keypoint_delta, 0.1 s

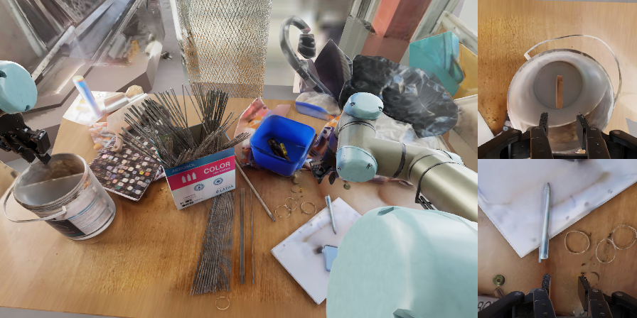R 276 662 459, -1 100 6, -100 0 -4, 35. L -508 486 404, -1 100 0, -100 -1 7, 35. Camera 789, 0 77 63, 100 0 0

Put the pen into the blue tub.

R523539469498501488507501493 L500500500496500500505500500
